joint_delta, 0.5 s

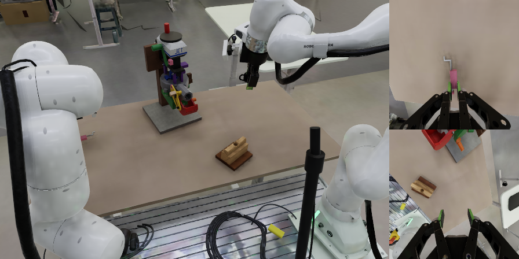R joints 55 -30 -20 -132 -24 112 -22, 408 -214 279, 27 -6 -96, 89 -37 27, 67. L joints -42 8 48 -130 -10 140 96, 545 469 45, 6 2 -100, -99 -12 -6, 18. Camera -397 231 834, 72 -21 -66, -28 -96 0

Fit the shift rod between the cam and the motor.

R555555485622584419398501 L456374499394701623302482
